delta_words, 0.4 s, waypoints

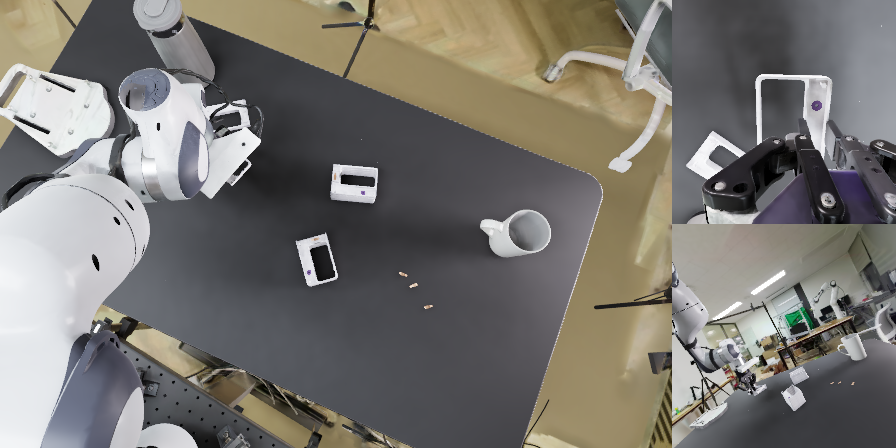R -248 892 304, 2 100 3, -64 3 -76, 21. Camera 964, 0 98 20, 100 0 0

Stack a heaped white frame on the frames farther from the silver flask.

R right 115 up 26 near 126 tipnear 1 cw 21 tipleft 1 close 20
